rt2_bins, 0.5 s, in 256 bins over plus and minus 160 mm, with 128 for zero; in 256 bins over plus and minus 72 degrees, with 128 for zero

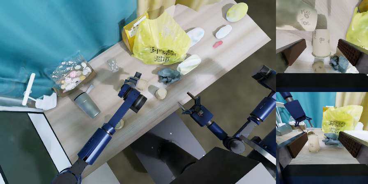R 279 -212 132, 99 12 -10, 13 -99 0, 74. L 506 -58 76, 18 -30 -94, 51 -79 35, 74. Camera 324 61 976, 14 -10 -98, -58 -81 0

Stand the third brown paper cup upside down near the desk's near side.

0 128 128 128 128 128 128 1 135 118 94 128 128 129 0
